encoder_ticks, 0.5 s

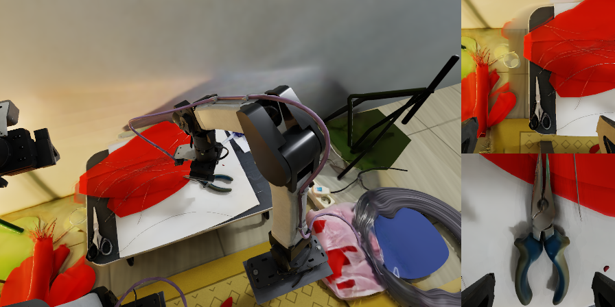R joints 22 104 70 -56 0 -38, 296 -89 62, -1 0 -100, 87 -50 -1, 73. L joints 14 74 90 -79 7 11, 275 258 301, 48 -1 -88, 2 -100 2, 90. Camera -110 -15 693, 57 -20 -80, -33 -94 1
2296,3234,2848,1406,2047,1617,73,2202,2893,3077,1154,2125,2169,90

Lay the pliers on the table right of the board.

2290,3252,2793,1475,2048,1608,73,2202,2893,3077,1154,2125,2169,90
